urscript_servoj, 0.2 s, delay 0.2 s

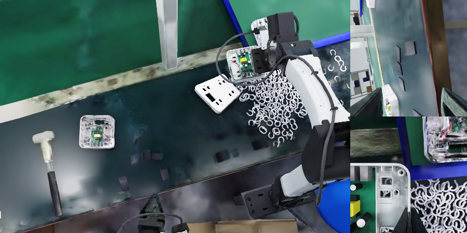R joints -8 97 73 -44 0 -3, 384 -363 108, 36 -5 -93, -8 -100 3, 2. L joints -106 94 32 -16 -63 11, 77 41 45, 83 -33 -45, -43 15 -89, 56. Camera 56 -10 1047, 24 -7 -97, -27 -96 0
servoj([-0.1387, 1.6982, 1.2686, -0.7753, 0.0038, -0.0602]) # right
rq_move(250) # right
servoj([-1.8555, 1.6479, 0.5597, -0.2851, -1.0976, 0.1962]) # left
rq_move(110) # left

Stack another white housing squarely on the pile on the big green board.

servoj([-0.3735, 2.0824, 1.8188, -0.9186, -0.1521, -0.3369]) # right
rq_move(255) # right
servoj([-1.9200, 1.9105, 0.5347, 0.5393, -1.2750, 0.7434]) # left
rq_move(109) # left
